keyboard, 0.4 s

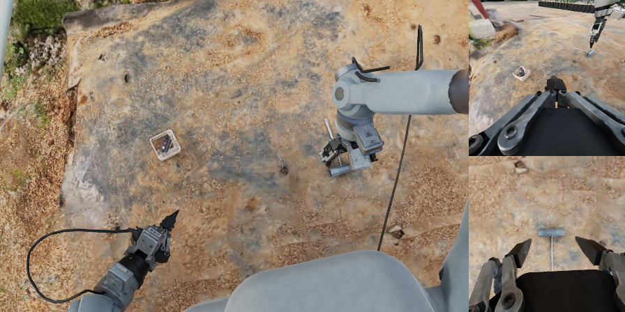R 267 1380 284, 7 97 -25, -95 -1 -30, 88. L -127 1288 149, 47 48 74, 84 0 -54, 0. Camera 1447, 0 98 21, 100 0 0

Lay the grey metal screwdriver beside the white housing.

R> d1 f5
